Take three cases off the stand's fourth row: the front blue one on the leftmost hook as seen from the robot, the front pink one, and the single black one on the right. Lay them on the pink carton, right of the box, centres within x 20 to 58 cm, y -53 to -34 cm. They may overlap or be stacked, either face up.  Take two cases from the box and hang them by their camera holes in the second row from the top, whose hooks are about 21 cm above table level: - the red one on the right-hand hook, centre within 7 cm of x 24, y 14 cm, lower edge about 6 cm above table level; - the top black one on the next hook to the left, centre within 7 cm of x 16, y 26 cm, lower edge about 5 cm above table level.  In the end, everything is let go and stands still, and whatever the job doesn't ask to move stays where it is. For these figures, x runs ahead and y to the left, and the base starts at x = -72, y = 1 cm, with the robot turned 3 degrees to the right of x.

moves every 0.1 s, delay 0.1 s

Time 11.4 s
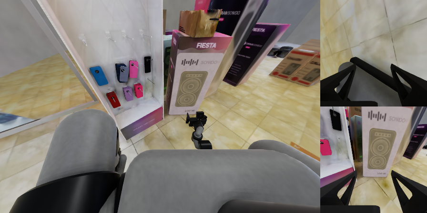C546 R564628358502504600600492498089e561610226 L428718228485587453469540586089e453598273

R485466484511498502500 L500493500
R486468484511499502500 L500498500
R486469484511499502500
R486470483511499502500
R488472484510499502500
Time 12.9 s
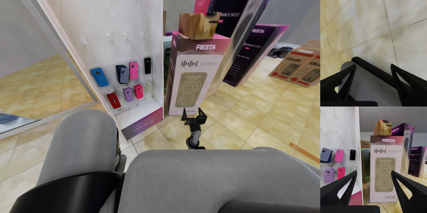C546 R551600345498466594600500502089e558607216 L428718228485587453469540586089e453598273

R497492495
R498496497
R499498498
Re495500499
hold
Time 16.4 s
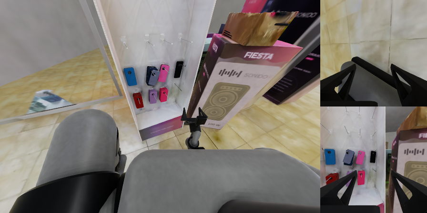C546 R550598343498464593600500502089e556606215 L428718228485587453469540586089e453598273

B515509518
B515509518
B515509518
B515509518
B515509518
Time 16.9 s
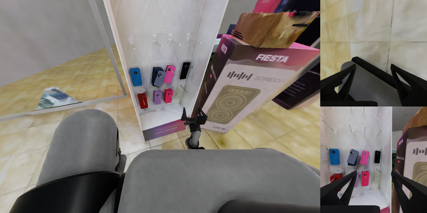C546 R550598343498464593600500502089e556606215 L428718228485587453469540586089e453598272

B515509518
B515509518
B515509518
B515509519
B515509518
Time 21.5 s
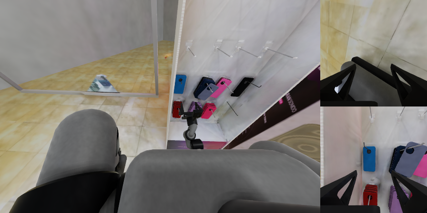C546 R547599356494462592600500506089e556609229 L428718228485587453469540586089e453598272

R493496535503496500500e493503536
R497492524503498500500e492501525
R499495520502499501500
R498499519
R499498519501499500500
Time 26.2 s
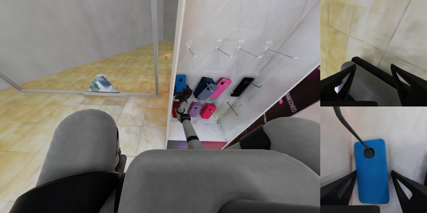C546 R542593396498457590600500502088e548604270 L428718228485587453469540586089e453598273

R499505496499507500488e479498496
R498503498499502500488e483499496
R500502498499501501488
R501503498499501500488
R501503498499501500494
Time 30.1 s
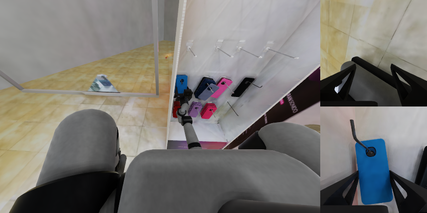C546 R541592389495463593600501505076e549607260 L428718228485587454469540586089e453598272

R491495471494490499500
R489499470493491499500
R490497474494493499500
R492495478496494500500
R494495481497496500500
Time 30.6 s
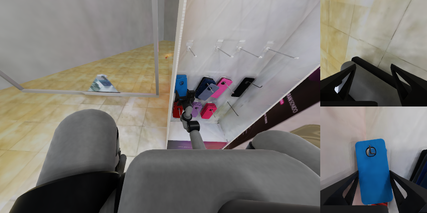C546 R539589375483474595598500517076e554610243 L428718228485587454469540586089e453598272

R494494481498497500500
R495489480
R496483479501499500500
R500490473504502500500
R506500469506505501500
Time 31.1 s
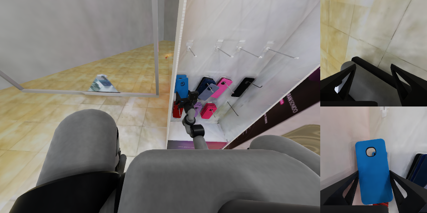C546 R538584365483474595598501518076e556610235 L428718228485587454469540586089e453598272

R504506475504504501500
R503507481504503500500
R504501483506503500500
R503504485504503500500
R503508488502503500500
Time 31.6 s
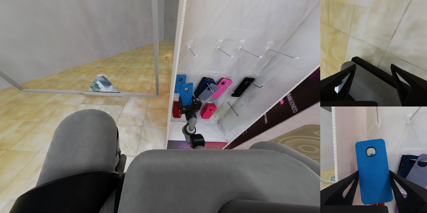C546 R541586354490465593599501511076e555609225 L428718228485587454469540586089e453598272

R503504490502502500500
R502502492502501500500
R501502493502501500500
R501502494502501500500
R502502494502501500500
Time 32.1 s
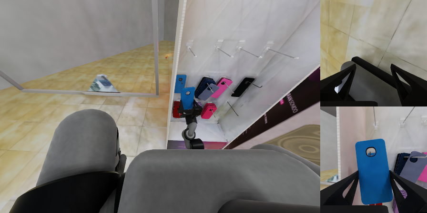C546 R542589350494463593600502507076e554608221 L428718228485587454469540586089e453598272

R502502494502502500500
R500501496
hold
R499497500
R499497500
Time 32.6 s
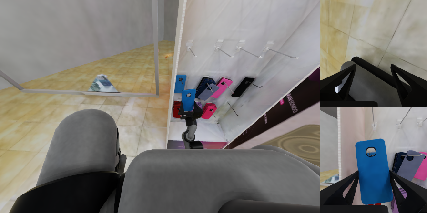C546 R543590348496461592600501505076e554608220 L428718228485587454469540586089e454598273

R499497500
R499497500
R499498500
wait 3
B500495497
B500490494
B500485492
B500482491
B500481491
B500481491
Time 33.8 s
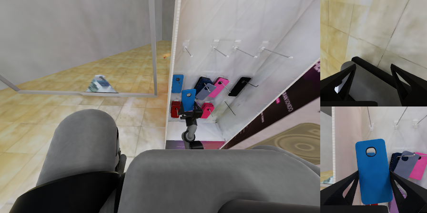C546 R543590348496461592600501505076e554608220 L428718228485587454469540586089e453598272

B500481491
B500481491
B500481491
B500481491
B500481491
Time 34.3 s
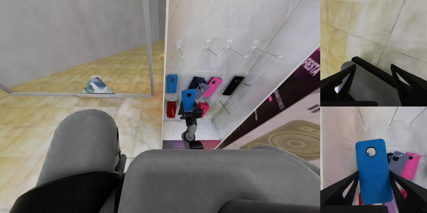C546 R543590348496461592600501505076e554608220 L428718228485587454469540586089e453598272

B500481491
B500481491
B500481491
B500481491
B500481491
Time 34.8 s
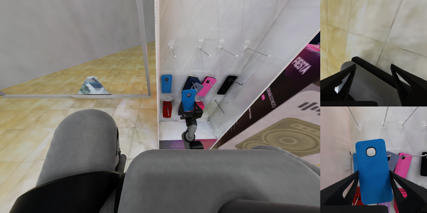C546 R543590348496461592600501505076e554608220 L428718228485587454469540586089e453598272

B500481491
B500481491
B500481491
B500481491
B500481491
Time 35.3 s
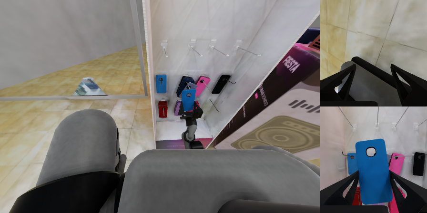C546 R543590348496461592600501505076e554608220 L428718228485587454469540586089e453598272

B500481491
B500481491
B500481491
B500481491
B500481491
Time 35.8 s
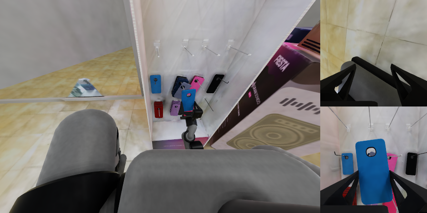C546 R543590348496461592600501505076e554608220 L428718228485587454469540586089e453598272

B500481491
B500481491
B500481491
B500481491
R500499500500500500504 B500481491
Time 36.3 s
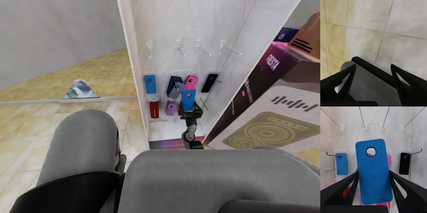C546 R543590348496461592600501505076e554608220 L428718228485587454469540586089e453598272

B500481491
B500481491
B500481491
B500481491
B500481491
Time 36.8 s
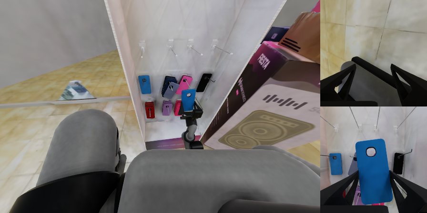C546 R543590348496461592600501505076e554608220 L428718228485587454469540586089e453598272

B500481491
B500481491
B500481491
B500481491
B500481491
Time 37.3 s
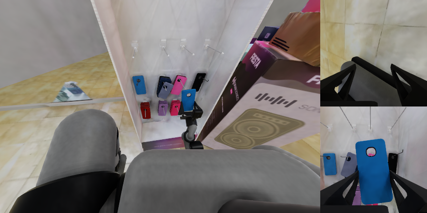C546 R543590348496461592600501505076e554608220 L428718228485587454469540586089e453598272

B500486494
B501491497
B501495499
hold
hold
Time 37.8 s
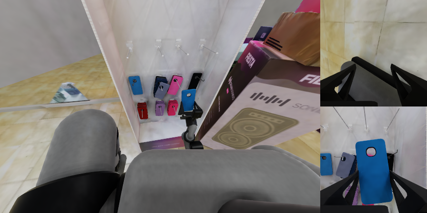C546 R543590348496461592600501505075e554608220 L428718228485587454469540586089e453598272

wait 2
R514502500498500496500
R529505500496501493500
R537506499495502493500
R522505498496501496500
R522505497495501496500 L500493500
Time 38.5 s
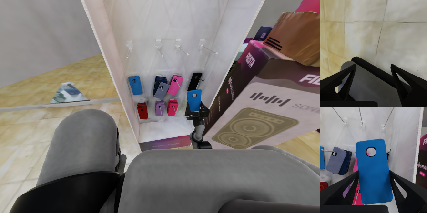C546 R554592348495466594600492502075e559607218 L428718228485587454469540586089e453597272

R529505496494501494500e521484493 L500487500
R537504495494502493500e526479492 L500483500
R522500497496500496500 L500486500
R523500496496501496500 L500486500
R529504494494501495500 L501485500
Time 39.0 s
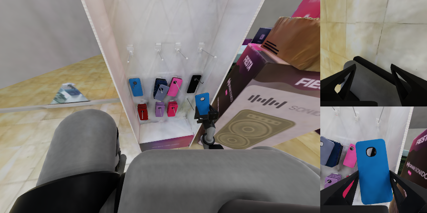C546 R568598347495473596598482501075e567606215 L428718228485587454469540586089e453598272

R536504492493501494500 L500482500
R521501494495500497500e517480494 L500486500
R522500493495501497500e518479493 L500486499
R529500491494501496500 L500484500
R537501489493502495500 L500482499
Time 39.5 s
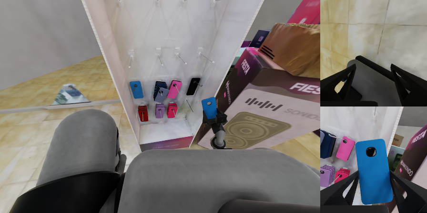C546 R583605344495482598596474500075e573603212 L428718228485587454469540586089e453598272

R522500492495500497500 L500486500
R522499491495500497500 L500486500
R529499489494501497500 L500485500
R536497486493502496500 L500482500
R521497491495500498500 L500486500
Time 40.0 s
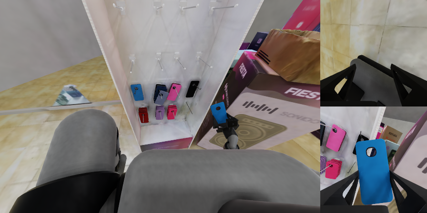C546 R598612339496492600594466501075e577601209 L428718228485587454469540586089e453598272

R522496489495501498500 L500486500
R527497486494501498500 L500484500
R535497483493502497500e494481495 L500482500
R521496489495501499500e490490498 L500486500
R522493488496502500500 L500486500
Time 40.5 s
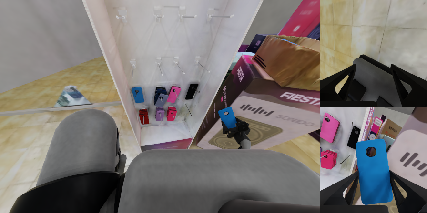C546 R612617333498502600592461503075e578599207 L428718228485587454469540586089e453598272

R528493484495502499500 L500484500
R535493480493503498500e493483498 L500482500
R520495487495501499500e487491501 L500486500
R521492487496503500500 L500486500
R526490485495503500500 L500485500
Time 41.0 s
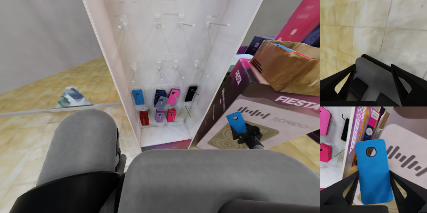C546 R624621326501511599591459504075e575599206 L428718227485587453469541586089e453597272

R533487481494504499500e493486503 L500483500
R521492487496502500500e487494507 L500486501500500499500
R521491487497503501500 L500486501
R525487485496503501500 L500485500
R532483481495504500500e495487508 L500482500
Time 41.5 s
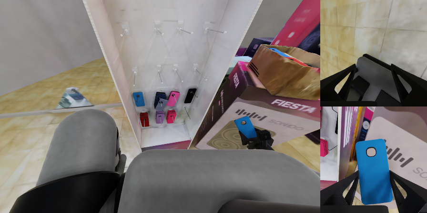C546 R638623317507520598591458502075e572601208 L428718227485587453469541586089e453598272

R520488488496502501500e489495512 L499486500
R520487488497504502500 L500486500
R524486485496504502500 L500484500
R531482480495505501500e499485511 L500481500
R519485488497503501500e494493515 L500485500
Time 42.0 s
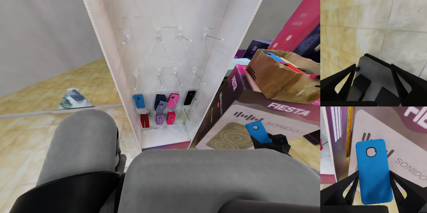C546 R649624310512528595591459501075e571602210 L428718227485587453469541586089e453598272

R518483490499503501500 L500486500
R522485485497504503500 L500485500
R529481479495506502500 L500482500
R518481489498503501500e500490513 L500486500
R516481489498502502500e499491517 L500486500
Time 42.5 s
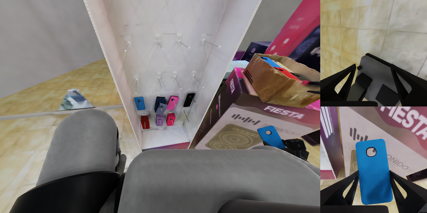C546 R660624302518534592592460497075e572602213 L428718227485587453469541586089e453598272

R521481486498504503500 L500484500
R526478480497506503500 L500481500
R518481488498503502500 L499486500
R516479491498502503500e506487509 L500486500
R520476488498504504500e508485511 L499485501
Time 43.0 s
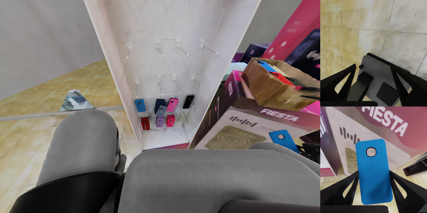C546 R670622294522540589593464493075e574602217 L428718227485587453469541586089e453597272

R525471485498506503500 L500482500
R515480491499503502500 L500486500
R516477492499502502500 L500486500
R519474491498503504500 L500485500
R524467489498505504500 L500482500
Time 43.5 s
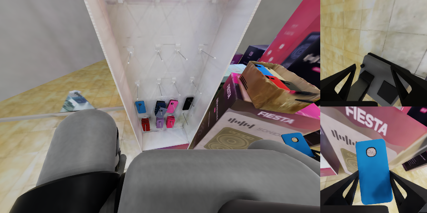C546 R679619288526545586594469488075e579602220 L428718227485587453469541586089e453598272

R515473496499503502500e511484508 L500486500
R514473500500502503500e512483510 L500485500
R517472501499503505500 L499484500
R522464500498504505500 L500481500
R515469503499502502500 L500486500
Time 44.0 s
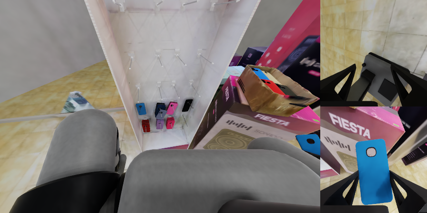C546 R689614285529549582595475482075e586599223 L428718227485587453469541586089e453598272

R514471509499502503500 L500486500
R516475510498504506500 L500485501
R519468514498504505500 L499482500
R512471515 L500486500
R511475519499502503500 L500486500
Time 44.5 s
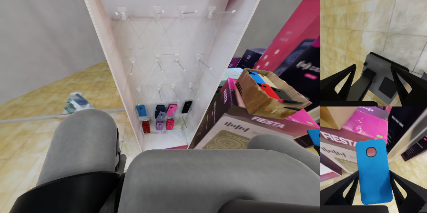C546 R697607288531554579595480477075e595594227 L428718227485587453469541586089e453598272

R513482521497504507500 L499485501
R516477526496504507500 L500482500
R513473521498502502500 L500486500
R511476524497503503500 L499492500
R511487526495505507500 L499497500
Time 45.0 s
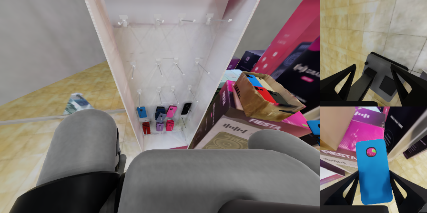C546 R703604298529560574595488473075e605588235 L428718227485587453469541586089e453598272

R512486533495505507500 L500498500
R511480525497503502500 L500498500
R508483526496503503500 L499498500
R506493527494506506500
R503493531494505506500
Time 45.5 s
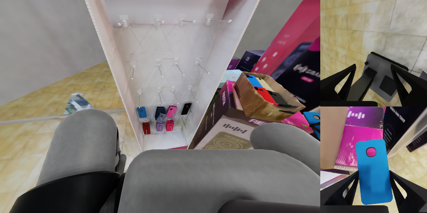C546 R707601311526571566594496466075e613578245 L428718227485587453469541586089e453598272

R505485524496503503500
R503488519496503502500
R501496515496504503500
R499498514496503503500
R500497511497503502500
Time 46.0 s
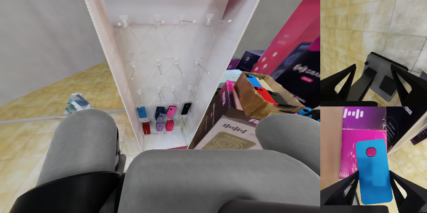C546 R706601322524578557592500462075e618568256 L428718228485587453469541586089e453597272

R501494509498502501500
R501496508498502501500
R500498507498502501500
R500497507498502501500
R500497507498502501500
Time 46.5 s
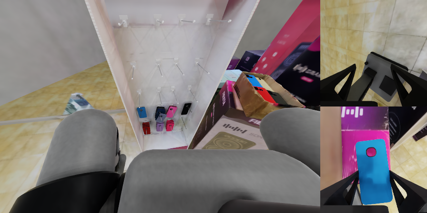C546 R706601327523582553591501459075e619563261 L428718228485587454469541586089e453597273

R501496504
R501496502
R502498499
hold
hold
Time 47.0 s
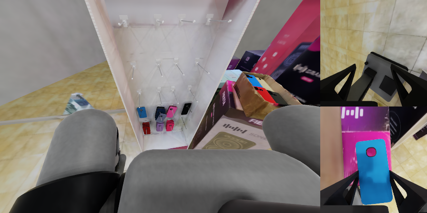C546 R706600328522582552591501458075e619561263 L428718228485587454469541586089e453597273

R501498500
R501498500
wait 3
R500501502
R500503504
R499503505
R499504506
R499506507502499500500
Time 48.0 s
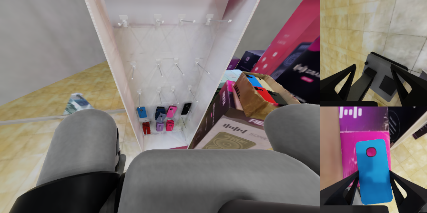C546 R706601329523583551590501457075e619560264 L428718228485587454469541586089e453597273

R499506506
R498505506
R499504507
R499504507
R499505506502499500500
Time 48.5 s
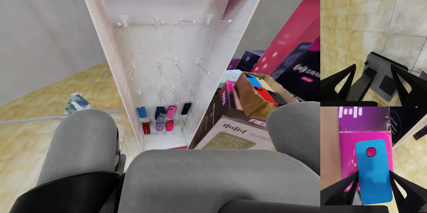C546 R706603331523582552591501458075e619560266 L428718228485587454469541586089e453597273

R499505507
R498505505
R498505505
R499506505
R498506504
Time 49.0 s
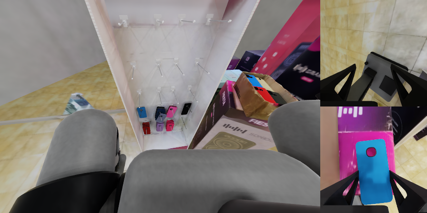C546 R706606332523582553591501458075e618560268 L428718228485587454469541586089e453597273

R498506503
R499506502
R499507502
R498507502
R498507503
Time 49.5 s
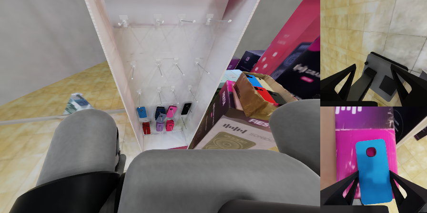C546 R706609333523582553591502458075e618560269 L428718228485587454469541586089e453597273

R499506502
R499508502
R498509502
R497509502e498506499
R497509501e498507498
